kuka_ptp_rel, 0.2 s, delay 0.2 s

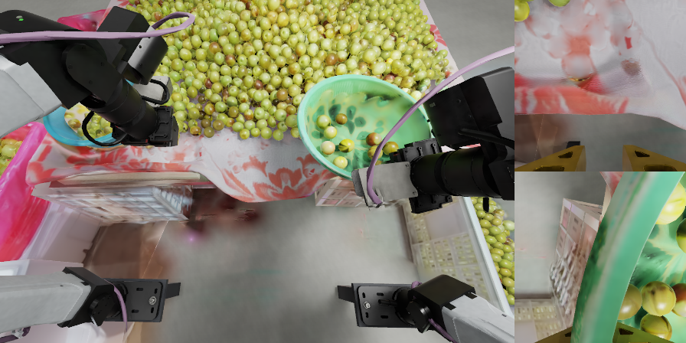R joints 22 63 59 -65 5 -83, 220 -236 546, 36 6 -93, 90 24 36, 8. L joints -24 89 80 -69 -6 -23, 298 198 544, 25 2 -97, 1 -100 -1, 18. Camera 54 2 923, 42 1 -91, 2 -100 -1

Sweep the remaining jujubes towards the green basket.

R: PTP_REL {A1 -6.74, A2 2.44, A3 1.29, A4 1.50, A5 -1.12, A6 -3.33}
R: GRIP(0.0)
L: GRIP(18.0)
